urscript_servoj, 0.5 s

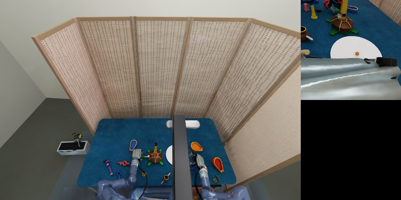R joints 12 -83 10 -107 -56 76 -15, 387 -253 120, 29 82 -49, 96 -23 18, 36, tips -34 80 132, -32 138 133, -28 83 92, -42 84 79, -72 97 93. L joints -27 -111 -27 -86 46 57 56, 414 178 32, 2 -48 -88, 100 2 2, 24, tips 17 82 123, 14 129 125, 15 85 84, 29 85 71, 58 99 87. Camera -56 73 1302, 70 4 -72, 5 -100 0
servoj([0.2050, -1.4505, 0.1826, -1.8642, -0.9793, 1.3328, -0.2650]) # right
rq_move(154) # right
set_thumb([-0.034, 0.080, 0.132]) # right
set_index([-0.032, 0.138, 0.133]) # right
set_middle([-0.028, 0.083, 0.092]) # right
set_ring([-0.042, 0.084, 0.079]) # right
set_little([-0.072, 0.097, 0.093]) # right
servoj([-0.4752, -1.9343, -0.4690, -1.4961, 0.7942, 0.9880, 0.9850]) # left
rq_move(188) # left
set_thumb([0.017, 0.082, 0.123]) # left
set_index([0.014, 0.129, 0.125]) # left
set_middle([0.015, 0.085, 0.084]) # left
set_ring([0.029, 0.085, 0.071]) # left
set_little([0.058, 0.099, 0.087]) # left

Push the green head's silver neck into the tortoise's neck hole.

rq_move(157) # right
servoj([-0.5354, -1.9615, -0.4495, -1.4832, 0.7559, 1.0381, 0.9771]) # left
rq_move(255) # left
set_thumb([0.017, 0.081, 0.124]) # left
